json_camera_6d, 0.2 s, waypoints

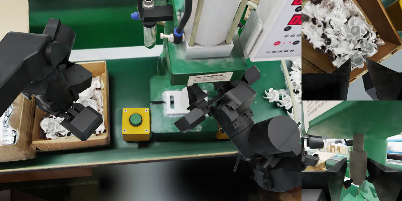R 87 -62 545, -58 -80 11, 80 -54 27, 36. L -190 41 634, -4 47 88, 80 54 -25, 26. Camera 676, 1 -45 -90
{"right": {"position": [0.087, -0.062, 0.545], "rotation": [0.158, -0.247, -0.956, 0.797, -0.540, 0.271], "gripper": 0.036}, "left": {"position": [-0.190, 0.041, 0.634], "rotation": [0.592, -0.700, 0.399, 0.805, 0.540, -0.246], "gripper": 0.026}}

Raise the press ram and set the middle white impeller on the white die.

{"right": {"position": [0.094, -0.051, 0.547], "rotation": [0.136, -0.279, -0.951, 0.797, -0.540, 0.272], "gripper": 0.054}, "left": {"position": [-0.177, 0.032, 0.609], "rotation": [0.591, -0.712, 0.380, 0.806, 0.540, -0.242], "gripper": 0.016}}
